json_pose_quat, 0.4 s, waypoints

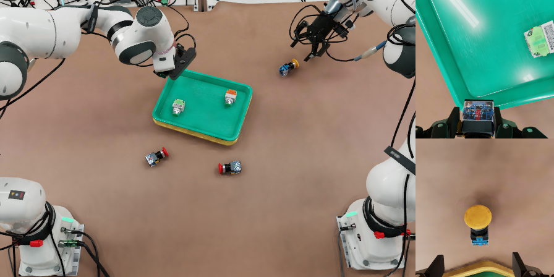R 632 -364 92, -35 57 -74, -86 -52 1, 80. L 546 118 124, 21 -8 -97, -73 65 -21, 43. Camera -242 -20 1168, 43 1 -90, -2 -100 -2
{"right": {"position": [0.632, -0.364, 0.092], "rotation": [0.174, -0.812, 0.460, 0.314], "gripper": 0.080}, "left": {"position": [0.546, 0.118, 0.124], "rotation": [0.081, -0.411, 0.905, -0.081], "gripper": 0.043}}

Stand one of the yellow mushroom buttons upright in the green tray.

{"left": {"position": [0.522, 0.075, 0.099], "rotation": [0.292, -0.214, 0.930, 0.064], "gripper": 0.003}}
